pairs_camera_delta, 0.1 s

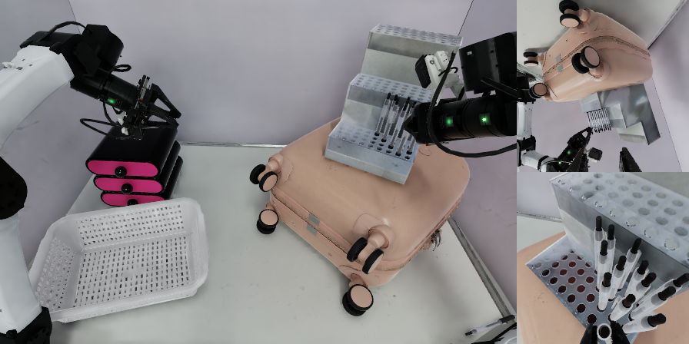R 292 -89 577, -16 -8 98, 98 -11 16, 9. L -181 -114 652, 81 35 47, 1 -81 59, 22. Camera 685, 2 -76 -65

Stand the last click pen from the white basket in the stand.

R: position x=+0 y=+0 z=+0 rotation rx=+0.0 ry=+0.0 rz=+0.1 grip=+13 | L: grip=+1
